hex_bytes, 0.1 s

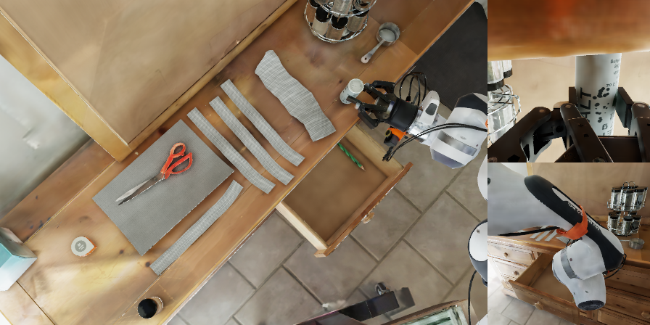R 298 1100 462, -90 -6 43, -44 3 -90, 39. Camera 1160, 0 97 24, 100 0 0

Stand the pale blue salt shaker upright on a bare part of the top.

8278048027FB84C81AFFF
